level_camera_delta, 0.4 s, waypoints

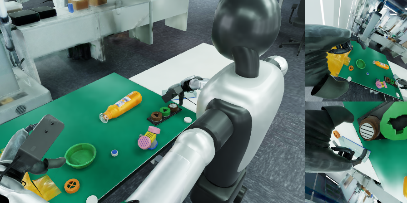R 121 817 1148, 0 100 1, -66 -1 75, 80, tips 37 87 126, 40 164 138, 23 110 67, 1 114 69, -21 114 67. L -255 431 432, 53 54 65, 73 9 -68, 96, tips 58 -62 138, 79 -167 139, 47 -101 73, 25 -111 71, 5 -114 70. Camera 886, 0 58 81, 100 0 0

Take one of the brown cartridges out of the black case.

R499537494499499500505t500500500
